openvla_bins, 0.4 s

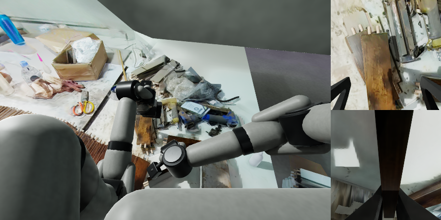R 61 211 630, 29 58 77, -45 -62 64, 14. L -80 13 702, 5 29 96, 99 7 -8, 89. Base. Camera 643, -1 -70 -71

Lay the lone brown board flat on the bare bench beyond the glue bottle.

122 99 95 128 122 125 13 128 128 128 128 128 128 252 128 128 128
